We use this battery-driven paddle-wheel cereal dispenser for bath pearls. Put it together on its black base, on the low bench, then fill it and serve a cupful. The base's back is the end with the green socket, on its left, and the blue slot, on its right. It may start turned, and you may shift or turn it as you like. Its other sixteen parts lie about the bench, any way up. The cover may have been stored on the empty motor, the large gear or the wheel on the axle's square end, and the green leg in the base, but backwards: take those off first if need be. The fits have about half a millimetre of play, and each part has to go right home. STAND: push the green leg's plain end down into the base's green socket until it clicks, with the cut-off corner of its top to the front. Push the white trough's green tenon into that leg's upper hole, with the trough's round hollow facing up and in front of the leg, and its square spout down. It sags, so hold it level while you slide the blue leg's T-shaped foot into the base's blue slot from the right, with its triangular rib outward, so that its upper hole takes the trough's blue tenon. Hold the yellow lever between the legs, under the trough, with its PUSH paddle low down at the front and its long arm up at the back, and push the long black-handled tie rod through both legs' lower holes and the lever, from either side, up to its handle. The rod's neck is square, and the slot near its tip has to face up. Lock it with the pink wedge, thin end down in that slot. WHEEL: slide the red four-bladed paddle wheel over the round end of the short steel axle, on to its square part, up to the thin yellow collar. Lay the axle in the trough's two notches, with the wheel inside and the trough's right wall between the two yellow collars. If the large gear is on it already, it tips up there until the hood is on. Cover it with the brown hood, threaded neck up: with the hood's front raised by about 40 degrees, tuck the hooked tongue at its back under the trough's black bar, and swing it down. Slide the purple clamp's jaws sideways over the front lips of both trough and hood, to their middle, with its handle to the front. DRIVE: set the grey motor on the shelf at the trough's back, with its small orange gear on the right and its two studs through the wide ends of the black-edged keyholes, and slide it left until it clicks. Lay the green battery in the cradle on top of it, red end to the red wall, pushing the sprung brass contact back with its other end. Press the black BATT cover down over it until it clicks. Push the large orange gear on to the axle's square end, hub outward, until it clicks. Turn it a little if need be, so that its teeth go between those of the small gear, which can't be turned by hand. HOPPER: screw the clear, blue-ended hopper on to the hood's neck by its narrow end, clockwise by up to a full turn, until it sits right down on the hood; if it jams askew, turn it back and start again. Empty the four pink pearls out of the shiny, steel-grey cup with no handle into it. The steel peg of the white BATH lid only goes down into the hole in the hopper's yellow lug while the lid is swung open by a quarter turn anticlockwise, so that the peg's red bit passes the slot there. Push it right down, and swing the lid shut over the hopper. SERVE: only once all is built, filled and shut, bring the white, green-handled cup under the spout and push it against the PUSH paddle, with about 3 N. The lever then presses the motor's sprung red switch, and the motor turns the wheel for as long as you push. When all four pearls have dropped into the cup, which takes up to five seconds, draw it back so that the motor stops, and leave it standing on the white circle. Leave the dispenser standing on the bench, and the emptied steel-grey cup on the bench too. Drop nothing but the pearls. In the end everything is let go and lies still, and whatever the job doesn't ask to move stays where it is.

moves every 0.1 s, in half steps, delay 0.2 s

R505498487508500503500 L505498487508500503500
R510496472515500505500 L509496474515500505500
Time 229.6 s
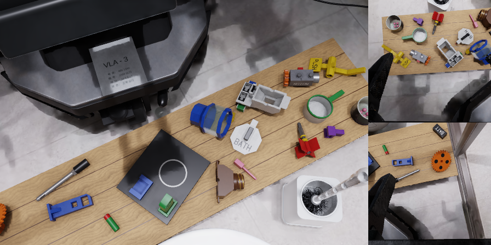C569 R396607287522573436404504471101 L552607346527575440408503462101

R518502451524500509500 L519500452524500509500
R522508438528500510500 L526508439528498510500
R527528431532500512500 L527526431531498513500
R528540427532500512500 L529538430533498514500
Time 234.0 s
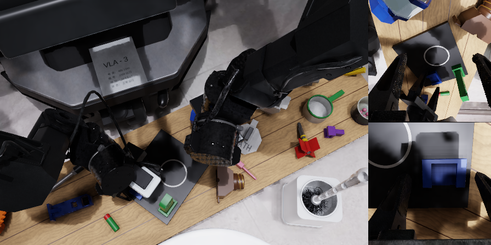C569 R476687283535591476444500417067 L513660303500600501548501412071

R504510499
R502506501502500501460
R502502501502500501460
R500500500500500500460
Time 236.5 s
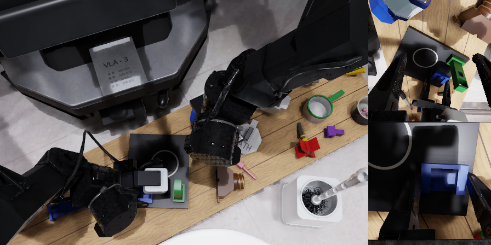C569 R479688280543590504509501400047 L513660303500600501548501412071

R516496521499456502490
R513496522499460502490
R512496526500468500490
R510496525500472500490
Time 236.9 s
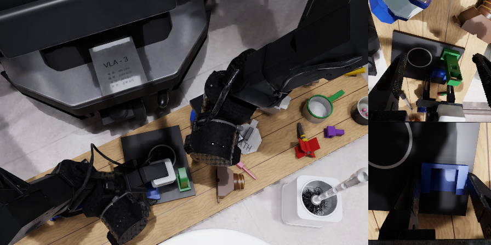C569 R482688282540590515534500406047 L513660303500600501548501412071

R506496524499476502490
R500500513499484502490
R495502502501492504490
R494502500499494504490
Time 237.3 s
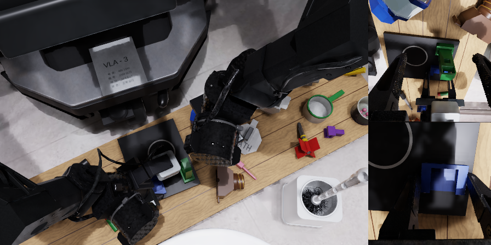C569 R485688284539590520547500412047 L513660303500600501548501412071

R492502504499496504490
R492502504
R493502502
R493502502
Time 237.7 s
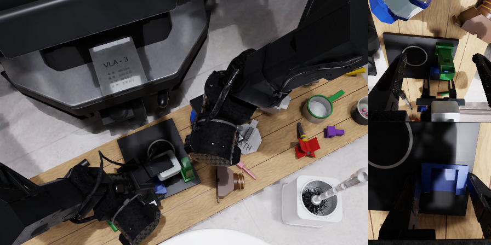C569 R485688284538590521548500412047 L513660303500600501548501412071

R493502502
R495502502
R495502502
R497502503
R497502503
R497502503
R497502503
R496502501
R497500501
hold
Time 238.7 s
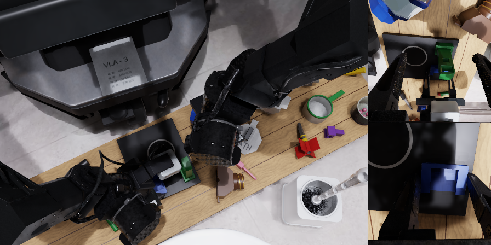C569 R485688284538590521549500413047 L513660303500600501548501412071

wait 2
R499500504502500501514
R501500504502500501511
R501482503502500501510
R510464495
R484466492513530500494 L480510484500502500500
